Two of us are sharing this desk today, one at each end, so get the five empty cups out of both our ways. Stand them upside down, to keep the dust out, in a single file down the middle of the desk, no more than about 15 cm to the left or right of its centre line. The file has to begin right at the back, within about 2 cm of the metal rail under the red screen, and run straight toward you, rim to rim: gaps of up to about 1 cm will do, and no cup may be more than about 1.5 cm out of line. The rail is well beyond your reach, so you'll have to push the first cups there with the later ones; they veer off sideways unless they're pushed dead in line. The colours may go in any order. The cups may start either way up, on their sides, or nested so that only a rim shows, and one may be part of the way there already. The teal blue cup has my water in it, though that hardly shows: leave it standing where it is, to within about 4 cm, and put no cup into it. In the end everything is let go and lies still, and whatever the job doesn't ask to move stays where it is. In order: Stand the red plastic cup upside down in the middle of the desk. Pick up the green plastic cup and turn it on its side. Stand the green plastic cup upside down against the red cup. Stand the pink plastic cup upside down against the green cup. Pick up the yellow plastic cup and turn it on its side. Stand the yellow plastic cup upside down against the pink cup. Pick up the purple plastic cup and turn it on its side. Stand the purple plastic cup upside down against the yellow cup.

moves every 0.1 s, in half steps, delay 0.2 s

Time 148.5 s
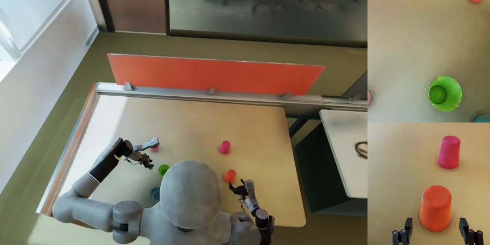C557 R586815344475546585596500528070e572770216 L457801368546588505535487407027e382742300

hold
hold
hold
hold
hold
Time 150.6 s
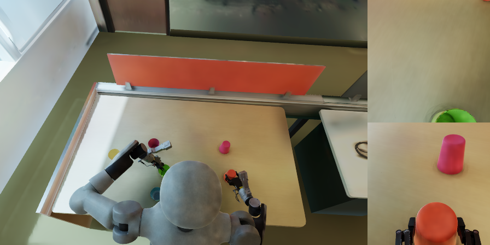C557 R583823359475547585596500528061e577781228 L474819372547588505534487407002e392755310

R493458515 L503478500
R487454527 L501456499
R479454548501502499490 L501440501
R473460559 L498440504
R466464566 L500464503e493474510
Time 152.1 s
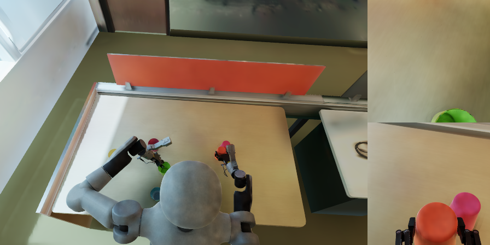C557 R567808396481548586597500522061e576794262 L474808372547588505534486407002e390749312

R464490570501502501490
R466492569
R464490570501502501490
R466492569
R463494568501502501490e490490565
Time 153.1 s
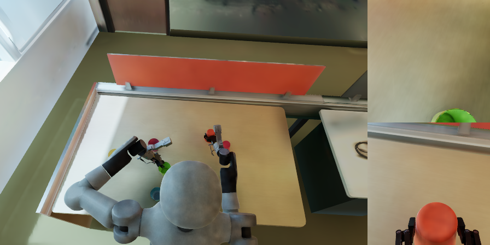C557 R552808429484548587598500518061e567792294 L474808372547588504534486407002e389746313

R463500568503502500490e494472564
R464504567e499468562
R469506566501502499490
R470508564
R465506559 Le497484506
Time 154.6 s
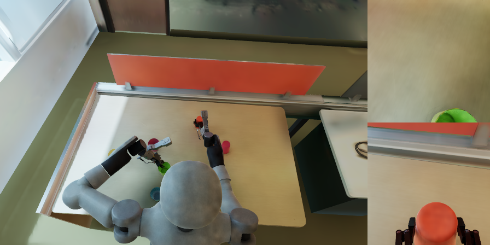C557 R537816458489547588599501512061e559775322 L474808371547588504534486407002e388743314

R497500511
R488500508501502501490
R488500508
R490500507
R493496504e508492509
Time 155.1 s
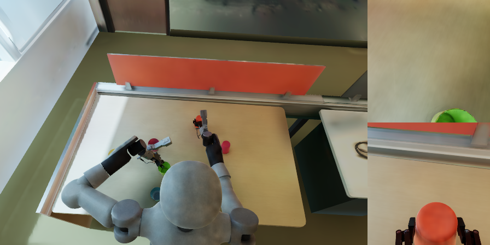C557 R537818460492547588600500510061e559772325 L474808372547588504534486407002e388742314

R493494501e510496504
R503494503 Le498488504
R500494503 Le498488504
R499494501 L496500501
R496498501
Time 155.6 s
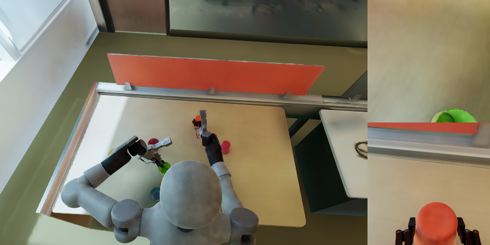C557 R537817461492547588600500510061e560771326 L474808372547588505534487407002e388741314

hold
hold
hold
hold
hold
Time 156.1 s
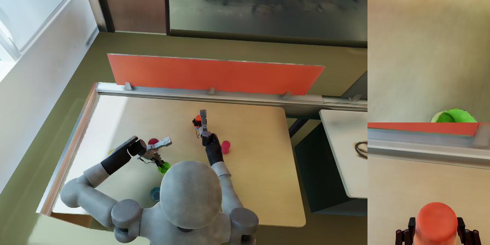C557 R537817461491547588600500510061e559770326 L474808372547588504534486407002e388740314

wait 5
R500510503
R501520507
R503526509
R503524509
R503514506
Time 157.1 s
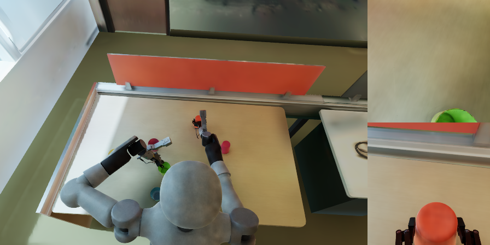C557 R537821462491547588600501510061e558768328 L474808372547588505534486407002e388740314

hold
R501498501500500500514
R500500500500500500510
R500502500500502500508
R500504500 Le500486506
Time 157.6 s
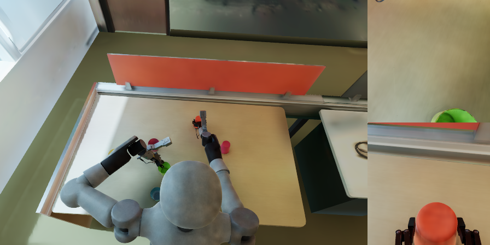C557 R537822462491547588600501510067e557766329 L474808372547588505534486407002e388740314

R502490487 Le500484506
R505474473 L497500503
R512466455e562564446 L506490506499498490499
R515464447e563554448 L514482509498494480499
R511476465 L505488509499494487499
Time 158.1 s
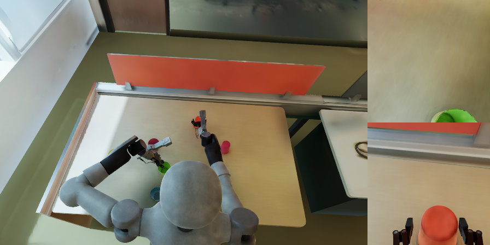C557 R536817458491547588600502509068e561772324 L475807372549587504534485407002e387739314

R504480460498496513500 L510486510498494483499
R500472448497494525500 L521474516496492470499
R507478458498496518500 L511480514498492477499
R504482455498496521500 L510482513498492477499
R497470445498494530500 L521472516496490470499
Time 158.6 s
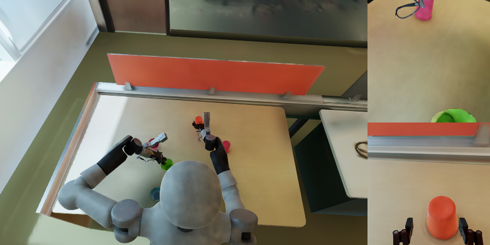C557 R536808448483546587598512512068e570781314 L478802375565576506535477409002e386740312

R505480456498496521500 L512482513498490477499
R502482453497494523500 L512482513499492479499
R496472443496492531500 L518474516498490472499
R502478456497496523500 L512478516498492477499
R502480456497496523500 L511482514498492477499
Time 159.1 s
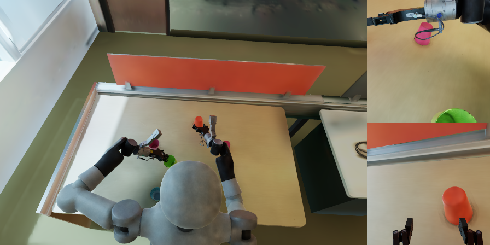C557 R534800436467541585591536519068e574787304 L484795378581558510534467412002e385741309

R497470445498494530500 L519472517496490470499
R502480456497496523500 L515482513495492477499
R501482455497496523500 L517480515496492476499
R497468445498492530500 L522470517498490469499
R498480455497494523500 L515480513498492477499
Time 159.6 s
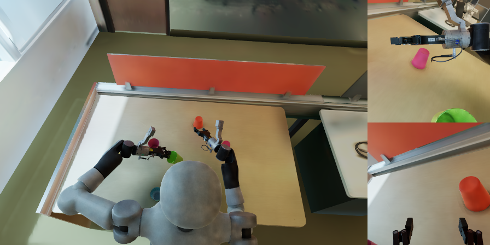C557 R533792425455534582581555522068e575791294 L487789381590540514532459415002e385744308

R500480456497496523500 L515482513496492476499
R493468446496494531500 L521470519496490470499e511530497
R497478456498494524500 L515482513496492479499
R497478456498494524500 L518478513496492476499
R494468445496494531500 L521472519497490467499
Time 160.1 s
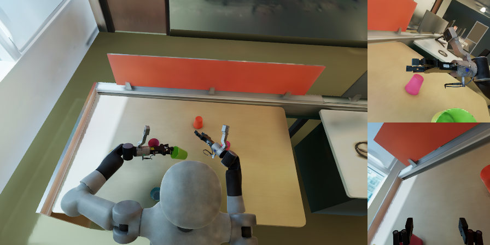C557 R531785413443523579564572525068e574794285 L491783384596520520527451418002e387750307

R497478456495496524500e507504463 L517480515496492476499
R497478456495496524500e515502464 L517482515496492476499
R497472448497492528500 L519470520496490470499
R498482458498494521500 L518480513496494476499
R497480456497496523500 L517480515496494476499
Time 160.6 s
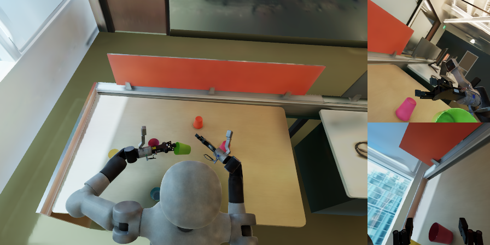C557 R529776401434509574542587527068e574795277 L495776388596496527520443420002e390756307

R493468446498494530500e507500452 L519472520496490470499
R497478456497496523500e519496459 L519480515496492476499
R499488462495494518500 L517482512496494479499
R497484465497494520500 L515480516496492479499
R498486466497496520500 L517482515496494482499
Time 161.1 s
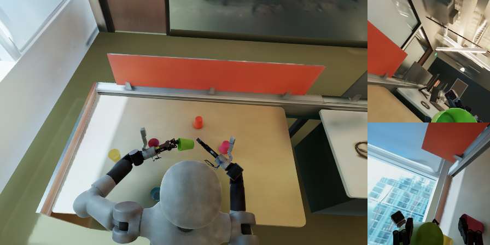C557 R528768389429495571520594527068e574795267 L499770391591475533511438422002e396763307

R498486472497496517500e512496472 L514486512496496484499
R499494484500498508500e522494482 L508492509499496490499e516516499
R498494480498496516500 L511488512498494483499e524526499
R497484467497492528500 L517478517496492473499
R498490474495494524500 L517484512496494482499
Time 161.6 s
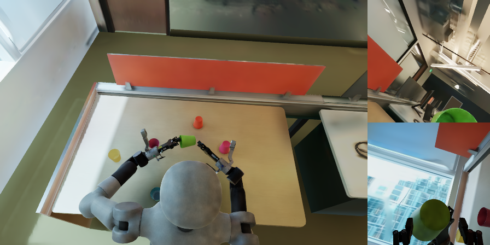C557 R527764384428486568507596527068e575795262 L501766393586465536506437423002e400768307

R500498489498498513500 L510494507496498493499
Re513496493 L503498506
R501506499e516496496 L504498504
R501508499 L504500504
R500506500 L504498504
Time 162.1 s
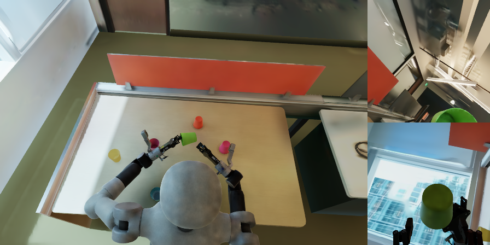C557 R527762380429478566494596526068e574795259 L503764394582458539503435424002e403771307

R500504500 L504500502
hold
hold
hold
hold
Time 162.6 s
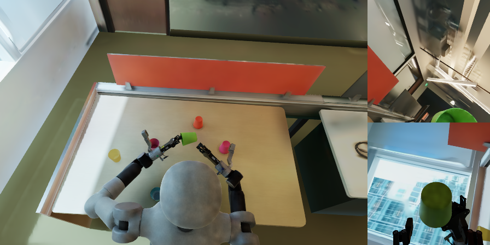C557 R527762380429478566494596526068e575794260 L503764395582458539502435424002e403771308

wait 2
R495496515
R489492529499502499500
R482482545
R478478552501502499500
R468480542
R460482527
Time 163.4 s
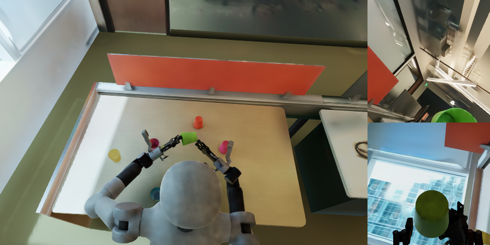C557 R524762388429481568496597524068e574795265 L503764394582458539502435424002e403771308

R464488515e501500521
R474488511e510498516
R487494504503500500478
R494494503503500500478
R499500501501500499484 L500500500501500499521
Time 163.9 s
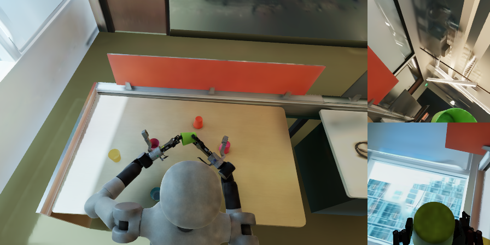C557 R517759392430479568496597525063e573796271 L503764395582458539503434425002e403771308

R499500501500500500485 L500500500501500499521
R499498501500500500485 L500500500500500500516
R499496501500500500485e515498505
R514496503e522496506 L483502497
R532498505 L469502494
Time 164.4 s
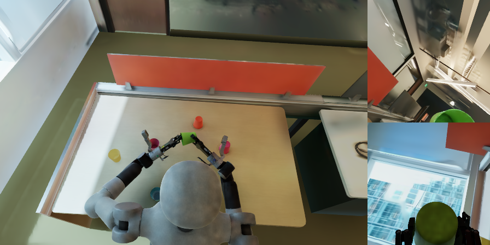C557 R517760392430480568496597525062e574795272 L503764394582458539502435424021e402770307

R538512519500502492490 L451506495498494510500
R533526529500504483490 L441508496497488517500
R523540539501504475490 L434510497494482525500
R516548543502504470490 L436514497492478530500
R512550544502506468490 L435512496494478531500
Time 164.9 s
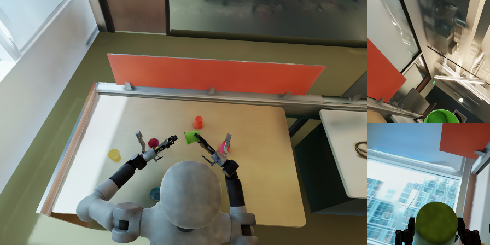C557 R524767399429490570510596525062e580794276 L490766394582471548519434428021e393762300

R510552546501506469490 L438514496494478531500
R510552546501506469490 L438514496492478532500e456436457
R512552547501506469490 L439514494492478532500e461432459
R512550544501506469490 L438514496492478532500
R512550544502506468490 L438514496494478534500
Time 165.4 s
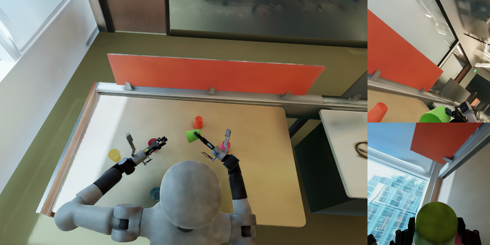C557 R526780409432508573536590524062e584791284 L476770394576495564548438438021e382747292

R512550547502506468490 L438512496494478534500
R512550547501506469490 L439512494492478532500
R512550547501506469490 L445510497494478531500
R513552546501506469490 L451508497494480531500
R513552546501506469490e491490537 L463506496494480531500
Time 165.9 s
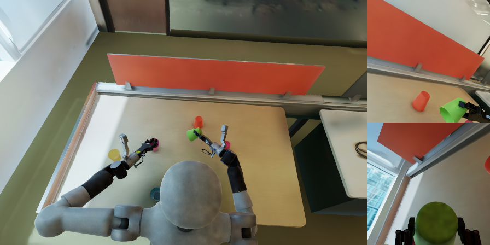C557 R529794420441526576561576522062e586788292 L460773393559520578576453455021e376730286

R512550547501506469490e486490538 L472502497492478532500
R505546545502506470490 L483498497494480531500
R506546544502504470490 L489494500494480531500
R506540538501504469490 L494496500495480530500
R505532534501506469490 L497492500497480528500
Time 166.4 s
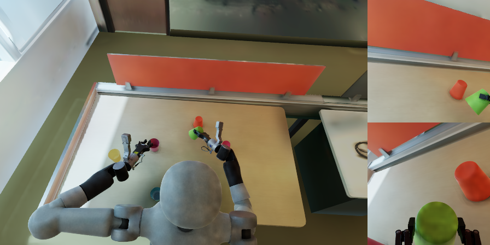C557 R533808430454541579581555519062e584786301 L451776393533541585594476476021e376726286

R499520525502506470490 L496494498494480528505
R501516518502506470490 L497490500495482527505
R500508514504506469490 L482478501497492517500
R497506511501504469490 L465474498497500508500e489466483
R494504508501504469490 L438470496498500507500e481410460
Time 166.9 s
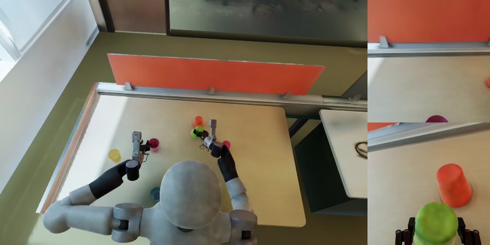C557 R535815436473551581595529514062e581783308 L448776392509551586600498491025e378733289

R498502510502506470490 L434478489497504506500
R496504507501504472490 L424482487496504507500
R496504507501504475490 L420488485496502507500
R496500507502502484490 L417494485496502507500
R494498503 L418496484497502508500
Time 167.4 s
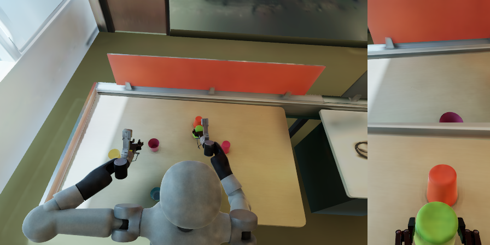C557 R536817438491556582600502509062e577782311 L433770390510553584599501487026e377711280

L420502483496502507500
L423506480496504507500
L423512480497502506500
L424516478496502504500e511486465
L428524474496504504500e505500468
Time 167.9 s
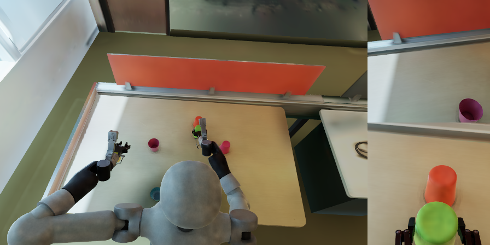C557 R535817438492556582600500509062e576781312 L416771385512556582598505483026e382692270

L431524477498502504500
L435532476496502504500
L441538473496504504500
L445546472496504504500e495514491
L450554468494502503500e490520493
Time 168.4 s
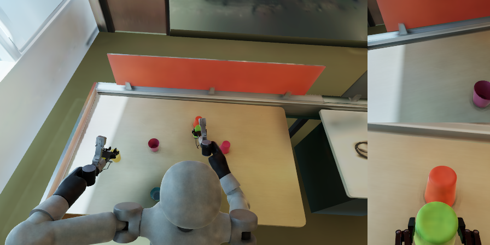C557 R535817438492556582600500509062e576781312 L400778379513559579597508478026e384690266

L462556472496504501500
L469560474496504504500
L481566474494504503500
L491562476494504503500
L496542484
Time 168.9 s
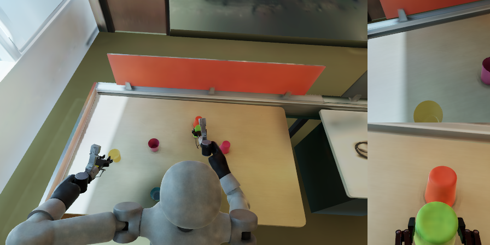C557 R535817438492556582600500509062e576781312 L391792372514563577596510474026e382693267

L500536489496502501500
L502534490497504503500
L504530490
L504524493497502503500
L504522493496504501500
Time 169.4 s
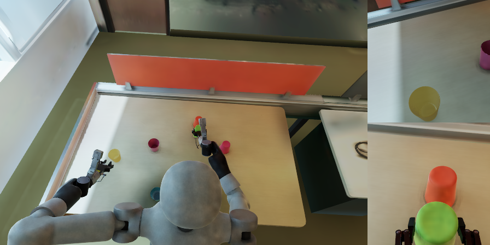C557 R535817438492556582600500509062e576781312 L392801369515565575595511471026e380697270

L502516496
L503512497497504503500
L504512496496504504500e496512496
L504512499496504504500e496512496
L506510500497506503500
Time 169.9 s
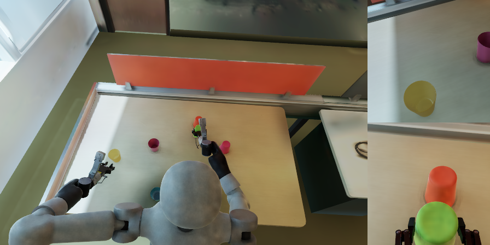C557 R535817438492556582600500509062e576781312 L392805368516568572594513467026e379699271

L504510499497506503500
L503508500497504503500
L503506500
hold
hold
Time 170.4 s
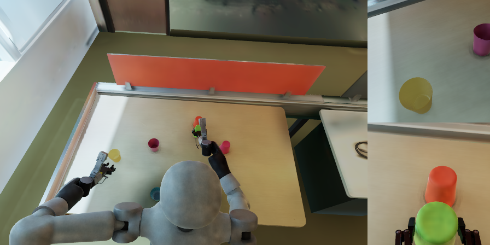C557 R535817438492556582600500509062e576781313 L394807367517570570592514463026e379700271

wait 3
R500510506
R503520511
R502532517
R501536521
R499526528
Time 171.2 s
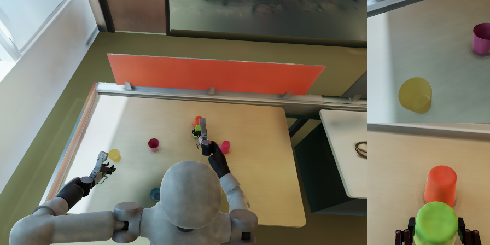C557 R536820440492556583600500509062e575780314 L394807368517570569592514463026e379700271

R499514534
R502502540
R500500541
R500500541
R500500541
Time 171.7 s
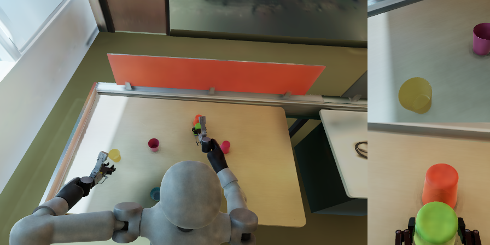C557 R536824449492556583600500509062e570775321 L394807368517570569592514463026e379700271

R502500540
R502500540
R499500534
R499500528
R498500516
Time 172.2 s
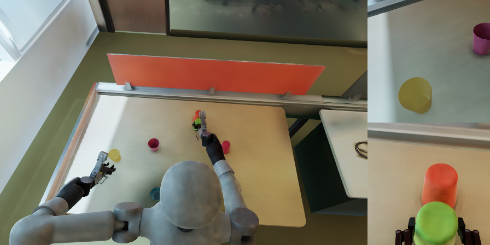C557 R537824459492556583600500509062e563767329 L394807368517570569592514463026e379700271

hold
R499502499500500500514
R497504497500500500509
R500506497499500499507
R503508497
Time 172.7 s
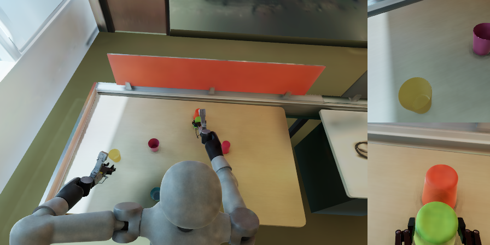C557 R536823461492555583600500509067e560763332 L394807368517570569592514463026e379700271

R500490486
R499470476
R509458461
R514450451e576540458
R524448450501498501500e577530459
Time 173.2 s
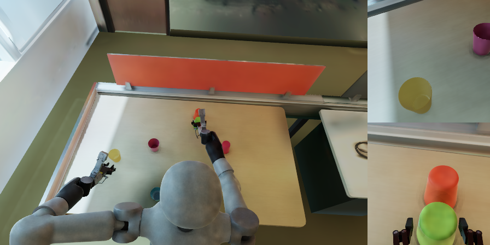C557 R536818457493556582600499509068e567768328 L394807368517570569592514463026e379700271

R536452451
R546464450499498499500
R546470450499496499500
R551480449
R554484446500498500500
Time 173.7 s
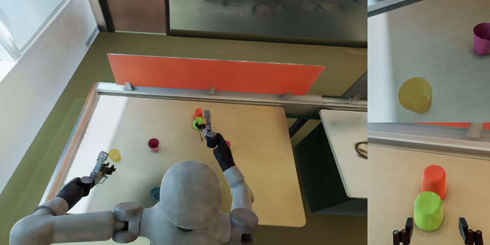C557 R543806444490556582599500512068e583774318 L394807368517570569592514463026e379700271

R552490445497496500500
R554494443
R552496445499496499500e547510444
R554500443
R554504443499498499500
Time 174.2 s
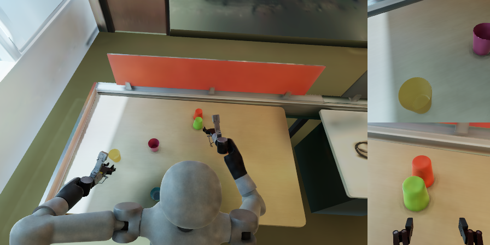C557 R555802432487556582599500515068e596776306 L394807368517570569592514463026e379700271

R549504442497496500500
R552508442
R554510443499496499500
R551514443
R552516442499498499500
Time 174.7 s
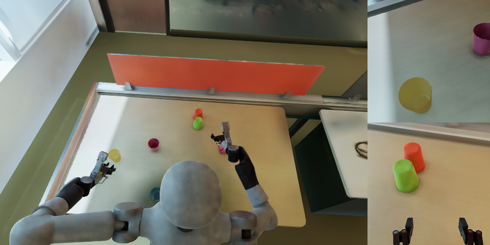C557 R567802418485557581598500518068e607775292 L394807368517570569592514463026e379700271

R549522442497496500500
R549526442
R532518464
R525520468497498497500
R523518469
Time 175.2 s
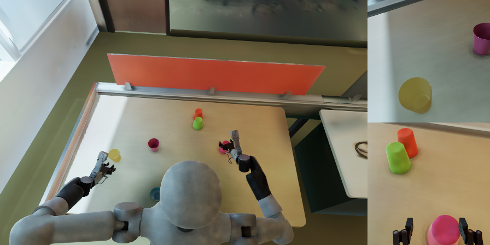C557 R578806406483557580598500521068e617769278 L394807368517570569592514463026e379700271

R526518472499498499500
R516518476497496500500
R516516479e505494479
R515514483e503498483
R510514488500498500500
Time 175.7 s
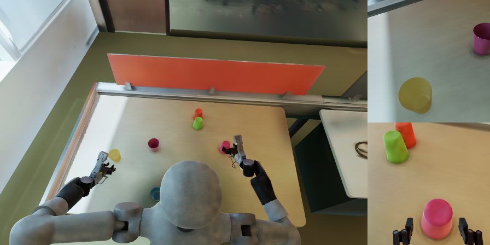C557 R582809401481558579597500523068e620765273 L394807368517570569592514463026e379700271

R506512489500496500500
R509510492
R507508493499498499500
R507508493499496499500
R510510493
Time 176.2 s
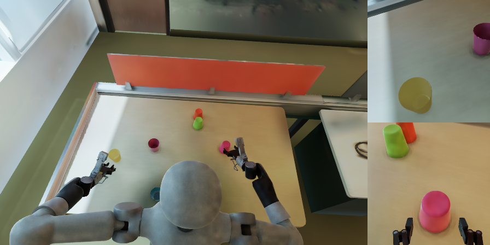C557 R583811399479558579597500525068e621764271 L394807368517570569592514463026e379700271

R509512492499496499500
R507510493
R506508494
R503504497
R503504497
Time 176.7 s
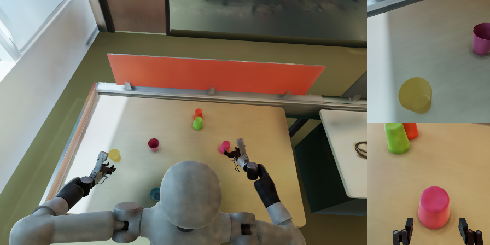C557 R585813398478558578596500527068e622763271 L394807368517570569592514463026e378701272

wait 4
R495506515 L507506516
R491512531 L512512530
R480516549 L519516549
R477520560 L521518560
R479526550 L525518564
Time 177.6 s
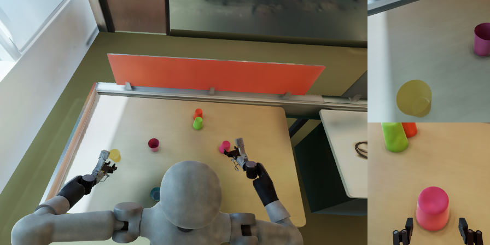C557 R584816402478559578596499528068e620766274 L395810372517571569592514463026e377706274

R485528539 L524518563
R490526524 L519522554
R491518517 L514526547
R494508511499498501478 L509522533
R496500507499498501478 L505514523
